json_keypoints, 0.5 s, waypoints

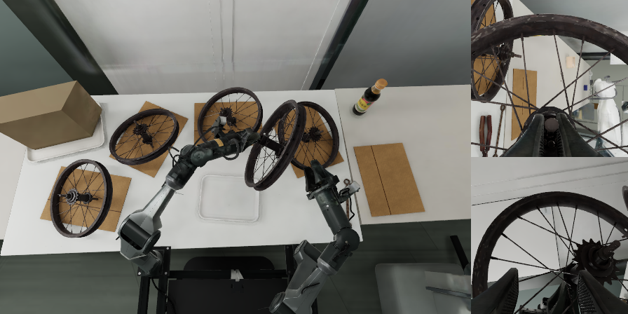R 246 -259 414, 95 31 -4, -9 16 -98, 44. L 363 -96 387, 40 -84 -37, 5 -39 92, 9. Camera 0 -10 1193, 34 -2 -94, -3 -100 1
{"right": {"points": [132.2, -295.4, 417.8, 249.2, -263.9, 445.3, 243.5, -253.6, 381.8]}, "left": {"points": [314.7, 4.7, 432.0, 363.4, -101.3, 400.5, 362.0, -90.0, 373.5]}}

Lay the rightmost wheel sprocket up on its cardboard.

{"right": {"points": [132.1, -295.2, 417.8, 249.1, -263.6, 444.8, 243.5, -253.5, 382.2]}, "left": {"points": [313.4, -6.8, 453.1, 359.1, -116.3, 432.5, 356.2, -112.0, 413.1]}}
